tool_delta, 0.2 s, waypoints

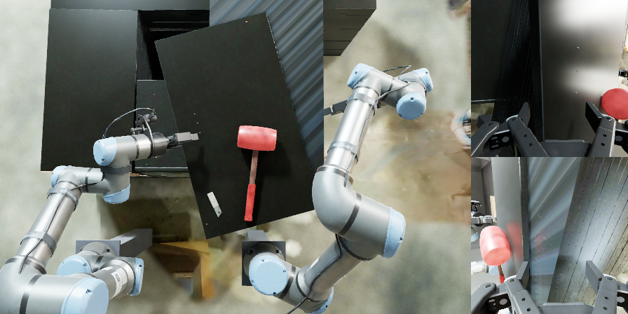R 310 1338 250, -82 54 -21, 51 84 16, 75. L -152 1336 157, 72 66 19, 64 -75 18, 76. Camera 1653, 0 100 7, 100 0 0

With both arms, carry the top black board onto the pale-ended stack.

R500500500500500500501 L500500500500500500460
